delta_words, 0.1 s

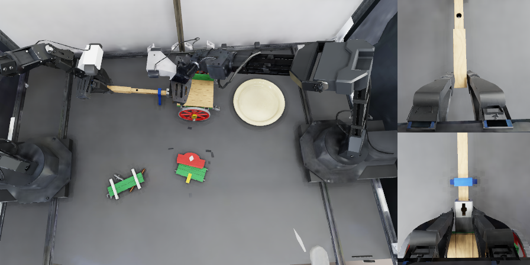R -93 741 379, -45 89 2, 4 0 100, 22. L -291 727 387, 54 84 -3, -4 -1 -100, 16. Camera 810, -1 95 31, 100 1 0

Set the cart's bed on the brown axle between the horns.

R right 0 close 22 L right 8 away 1 tipaway 0 close 16
